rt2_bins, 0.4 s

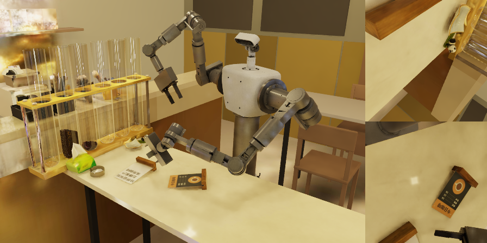R 297 -295 344, -28 49 -82, -10 84 54, 94. L 534 -93 131, -9 -84 -53, 36 -53 77, 94. Base. Camera 1111 1400 889, -42 -84 -34, -89 45 0

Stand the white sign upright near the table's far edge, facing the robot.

0 128 128 128 128 128 128 0 129 119 130 124 134 133 0 128 128 128
